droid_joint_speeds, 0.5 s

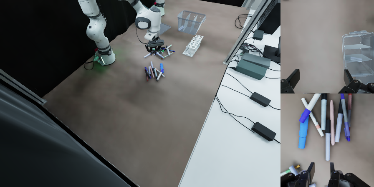R joints 27 -2 -3 -146 -2 143 72, 413 -349 127, 0 -1 -100, -75 -66 1, 34. L joints 5 -1 -9 -90 4 88 1, 550 524 478, -1 7 -100, -7 -99 -7, 88. Camera 854 -1146 862, -34 44 -83, 83 55 -6

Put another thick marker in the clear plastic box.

[0.00, 0.00, 0.00, 0.00, 0.00, 0.00, 0.00, 0.61, 0.00, 0.00, 0.00, 0.00, 0.00, 0.00, 0.00, 0.00]
